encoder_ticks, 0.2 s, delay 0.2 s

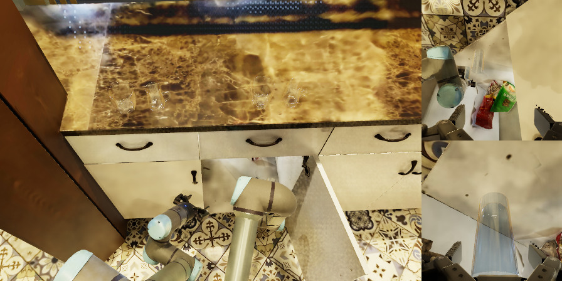R joints 75 -20 104 -215 -112 24, 665 -342 -788, 50 -52 -70, 72 69 0, 87. L joints 57 -87 147 -196 -94 4, 461 35 -456, 56 -44 -70, 62 79 0, 87. Camera -41 -1 860, 52 -2 -85, -4 -100 -1
2906,1817,3228,-399,768,2319,87,2692,1056,3721,-178,979,2090,87

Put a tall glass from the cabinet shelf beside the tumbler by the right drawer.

2896,1840,3195,-392,775,2311,84,2682,1131,3716,-247,983,2086,88
